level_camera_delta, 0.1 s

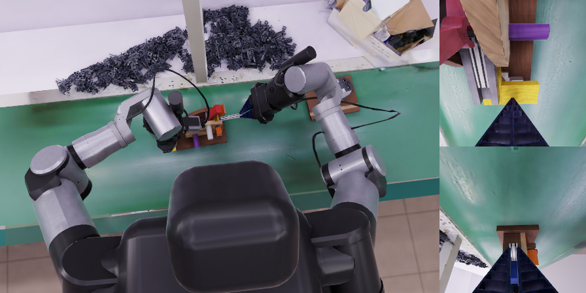R 73 1076 321, -50 86 -9, 17 0 -99, 11. L -170 1101 246, -2 100 -1, 18 0 -98, 0. Camera 1159, 0 98 20, 100 0 0

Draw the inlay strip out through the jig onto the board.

R513502501499501499489 L500502498500500500500
